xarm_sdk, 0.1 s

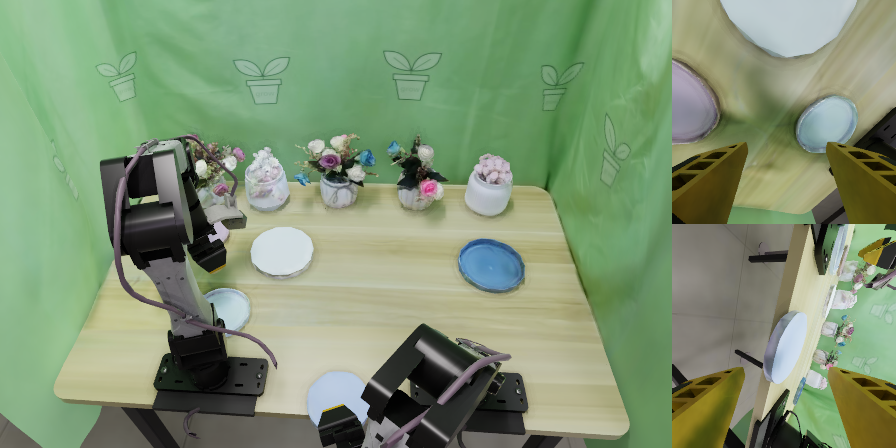R -104 -14 34, 84 24 -49, 43 26 87, 81. L 219 280 76, -12 -16 -98, -77 -61 19, 79. Camera -392 -39 823, 69 6 -72, 7 -100 -2
right.set_servo_cartesian([-103.8, -14.1, 34.2, 119.3, 6.3, 109.6])
right.set_gripper_position(728)
left.set_servo_cartesian([219.3, 279.9, 76.0, 169.1, -2.8, -51.4])
left.set_gripper_position(714)

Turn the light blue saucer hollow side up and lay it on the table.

right.set_servo_cartesian([-86.6, -18.1, 18.8, 112.7, 1.2, 103.9])
right.set_gripper_position(672)
left.set_servo_cartesian([240.4, 273.4, 72.3, 172.5, -1.9, -63.4])
left.set_gripper_position(717)
